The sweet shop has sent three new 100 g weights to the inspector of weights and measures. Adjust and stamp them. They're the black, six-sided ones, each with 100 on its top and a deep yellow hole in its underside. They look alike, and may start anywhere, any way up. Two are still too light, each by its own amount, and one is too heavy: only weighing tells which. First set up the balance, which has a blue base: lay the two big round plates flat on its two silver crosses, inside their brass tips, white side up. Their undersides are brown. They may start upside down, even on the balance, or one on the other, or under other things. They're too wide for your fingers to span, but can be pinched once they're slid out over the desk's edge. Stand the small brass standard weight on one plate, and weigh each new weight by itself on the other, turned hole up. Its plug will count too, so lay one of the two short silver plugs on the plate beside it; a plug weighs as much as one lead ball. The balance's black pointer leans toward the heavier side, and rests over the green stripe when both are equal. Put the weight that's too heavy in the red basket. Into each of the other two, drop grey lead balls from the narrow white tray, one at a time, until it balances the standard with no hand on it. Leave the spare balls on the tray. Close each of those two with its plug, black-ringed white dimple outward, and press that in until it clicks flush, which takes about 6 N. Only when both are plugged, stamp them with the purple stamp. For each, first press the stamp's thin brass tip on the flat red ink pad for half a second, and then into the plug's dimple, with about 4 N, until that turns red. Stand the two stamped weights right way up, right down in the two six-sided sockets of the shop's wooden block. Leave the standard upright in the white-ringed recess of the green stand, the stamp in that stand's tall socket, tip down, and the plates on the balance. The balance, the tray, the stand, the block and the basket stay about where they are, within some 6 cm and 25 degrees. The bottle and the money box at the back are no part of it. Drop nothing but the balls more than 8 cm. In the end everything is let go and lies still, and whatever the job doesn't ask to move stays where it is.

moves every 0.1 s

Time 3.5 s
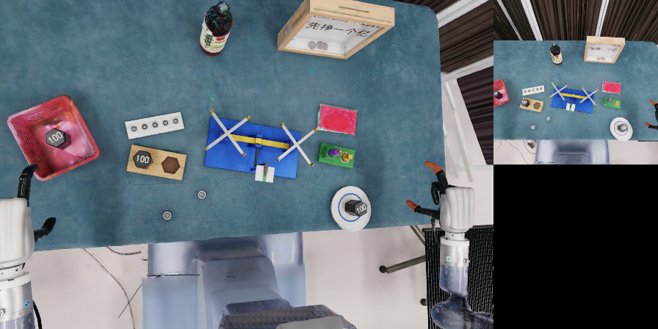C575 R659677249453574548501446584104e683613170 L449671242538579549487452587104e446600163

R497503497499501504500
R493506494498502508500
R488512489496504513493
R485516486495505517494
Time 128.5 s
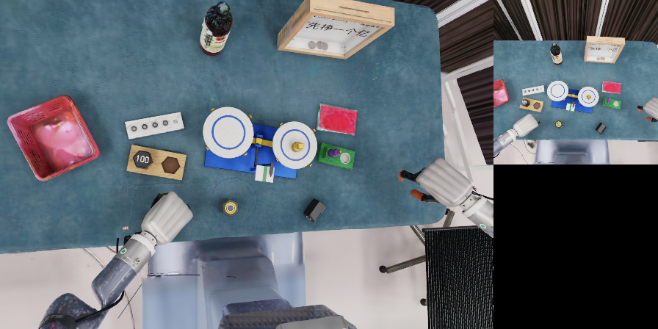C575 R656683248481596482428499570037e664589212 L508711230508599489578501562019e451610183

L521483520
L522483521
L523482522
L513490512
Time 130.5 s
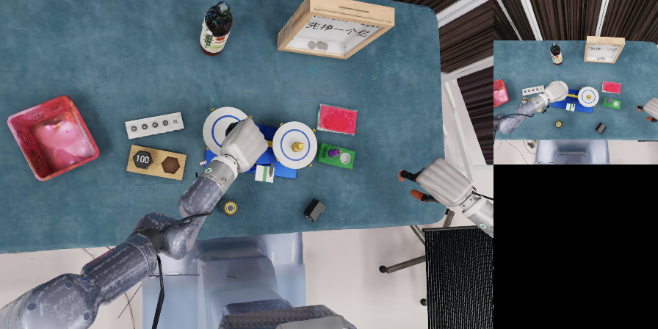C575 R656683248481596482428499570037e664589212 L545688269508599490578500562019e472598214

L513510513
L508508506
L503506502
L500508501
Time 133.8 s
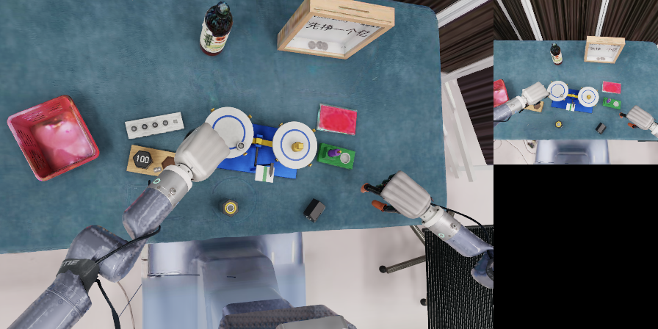C575 R635695240462591482425482564041e665607211 L522683262512598486575500566027e453604188

R481511493500498506508 L475501494500499500500e489550453
R475514492502498507508 L471499491499499498500e493548451
R469517489501497509506 L465500487496495496500
R480511493500498506500 L479499492498497497500
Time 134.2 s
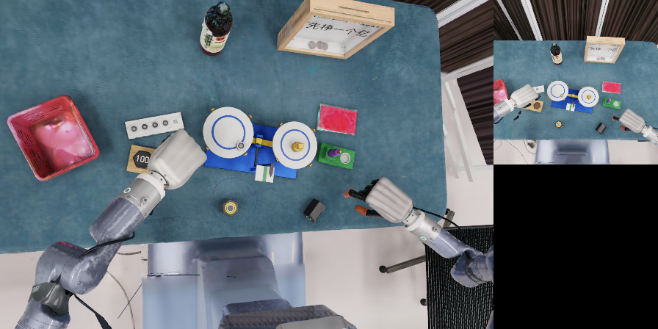C575 R626700237454587481425474561045e664616209 L510683259512598486575500567027e450618172

R481510494501498505506 L478500493498498498500
R476513492501498507505 L471500491498498498500
R471516489501497508500 L464501489498497498500
R481511493501498505500 L478500492498498498500
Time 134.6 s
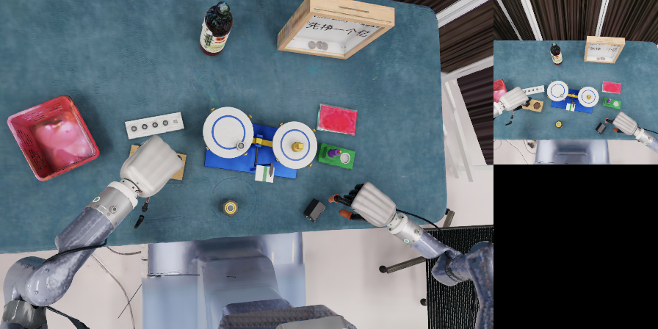C575 R617705234448583481426467558046e662625207 L499683255514598485573500568027e450621164

R486507495500499504500 L478500493498498499500
R487507496501499504500 L471500491499498499500
R485508495501499505500 L464500489498497498500
R490505496500499503500 L479500492499498498500
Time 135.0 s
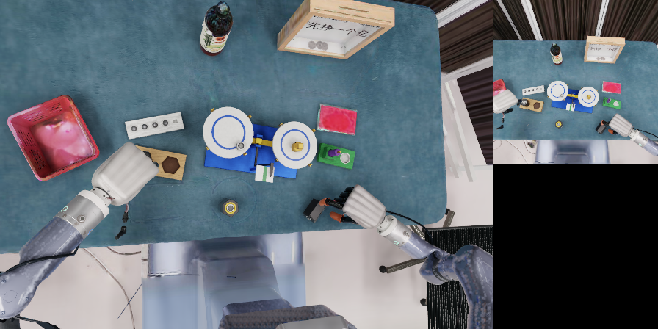C575 R612708232444580480427463557046e660631205 L488683251516597483572500570027e451622159

R496502498 L480500493499498499500
L476500492
L473500493499498499500
L480499493
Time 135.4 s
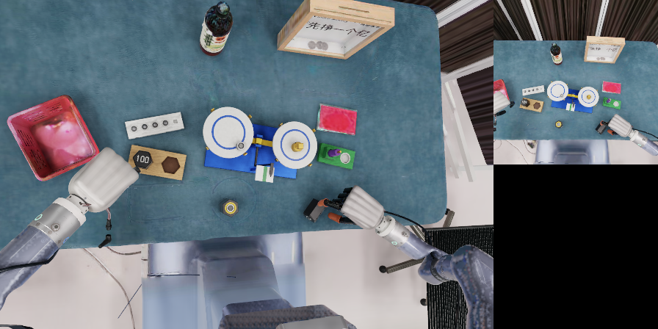C575 R611708232443580480427462557046e660632204 L479683248517597483571500570027e451622157

L485499495499498499500
L488500496
L489500496
L490500497
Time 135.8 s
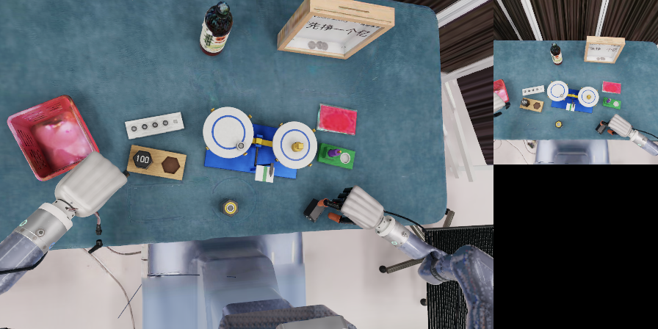C575 R611708232443580480427462557046e660632204 L475683246518597482570500571027e451622156

L491499498
L492499498
L493500498499499499500
L492500497
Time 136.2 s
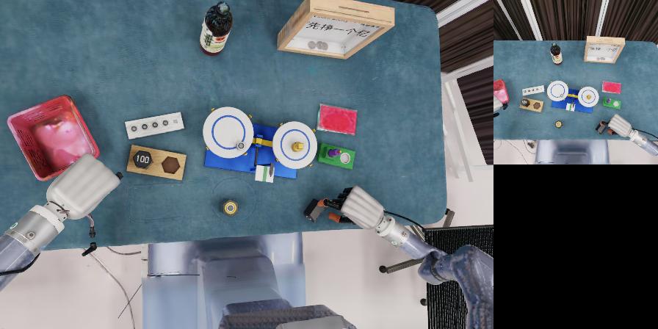C575 R611708232443580480427462557046e660632204 L472683245518597481570501572027e451621156

L494499499
L497499500
hold
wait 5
R497507501
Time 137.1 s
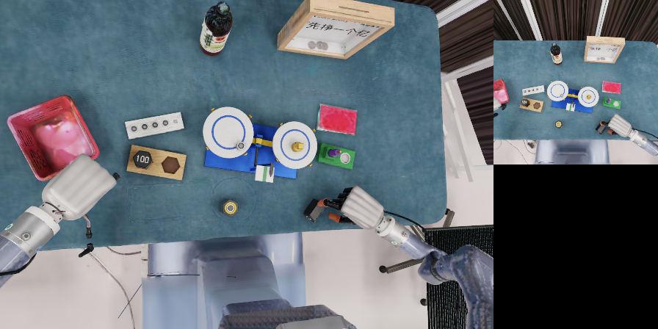C575 R611708232443580480427462557047e660632204 L471683244519596481569500572027e451621156

R493513502
R492517501
R493515501
R495510500
